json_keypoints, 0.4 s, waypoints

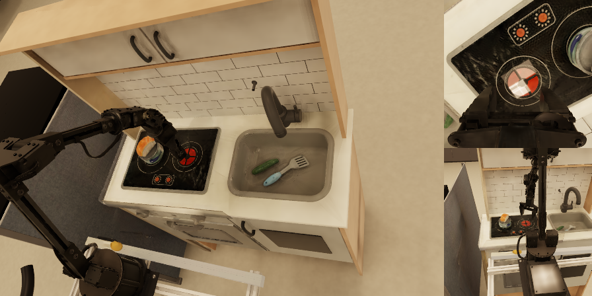R 321 -2 141, 1 4 -100, 49 87 4, 51. Camera 24 -500 767, 39 46 -80, 25 -88 -40
{"arm": {"points": [319.2, -7.0, 261.0, 303.2, -33.4, 139.7, 338.2, 28.7, 142.5]}}

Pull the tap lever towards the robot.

{"arm": {"points": [285.6, -183.7, 244.2, 270.8, -202.8, 121.2, 313.3, -145.1, 128.3]}}
